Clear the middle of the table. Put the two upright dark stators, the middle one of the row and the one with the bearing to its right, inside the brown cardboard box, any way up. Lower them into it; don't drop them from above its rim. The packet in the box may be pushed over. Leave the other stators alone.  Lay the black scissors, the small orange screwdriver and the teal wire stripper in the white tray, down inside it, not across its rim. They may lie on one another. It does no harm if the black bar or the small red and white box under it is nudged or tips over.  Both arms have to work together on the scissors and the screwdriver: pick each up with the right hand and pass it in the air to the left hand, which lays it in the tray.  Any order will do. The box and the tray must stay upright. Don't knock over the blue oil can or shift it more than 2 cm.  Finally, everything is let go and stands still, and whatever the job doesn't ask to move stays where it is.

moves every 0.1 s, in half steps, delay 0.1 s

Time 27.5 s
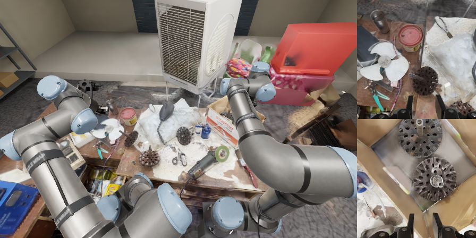C548 R597671415500600500600500500026 L404640387500589546600498503032

L353664562483474494500
L345698554480470496500
L343728543479466495500
L377688530482472496500
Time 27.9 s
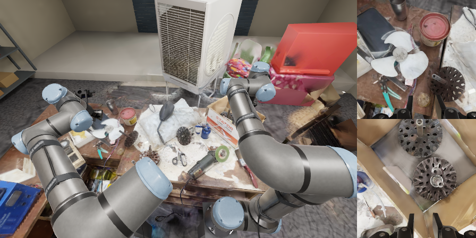C548 R597671415500600500600500500026 L384663395497592538599497515032

L371722519480468496500
L376744503479466495500
L404700497482472496500
L410720482480470496500
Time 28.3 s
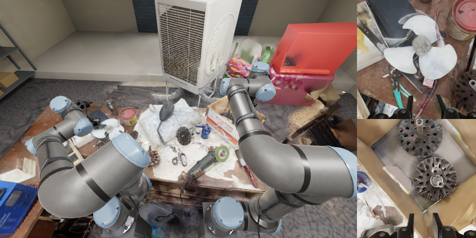C548 R597671415500600500600500500026 L368689397494595530596497529032

L423726469480468496500
L432734456480468498500
L444724449480468498500
L460692448482472498500
